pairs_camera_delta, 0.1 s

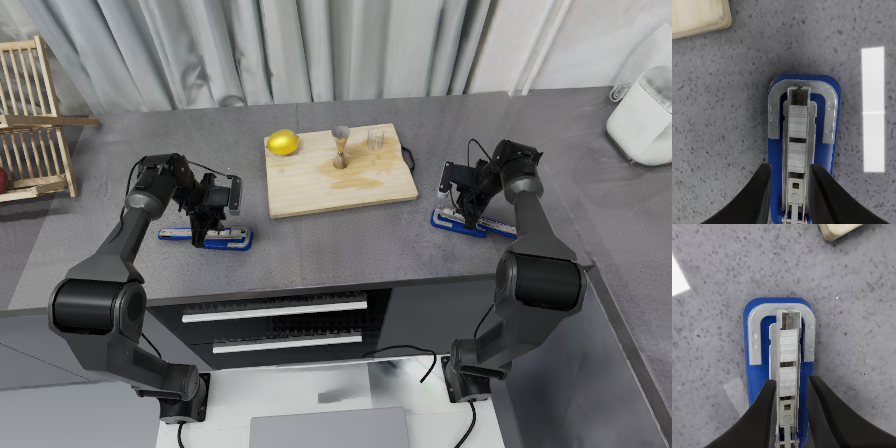R 287 -41 879, -11 33 94, 30 -89 35, 18. L -260 -3 854, 14 39 91, -2 92 -40, 19. Camera 781, -1 -56 -83

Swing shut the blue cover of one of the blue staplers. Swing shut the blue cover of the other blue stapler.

R: position x=+3 y=-5 z=-5 rotation rx=+0.8 ry=+0.8 rz=-0.3 grip=+1 | L: position x=+0 y=+0 z=+0 grip=-1
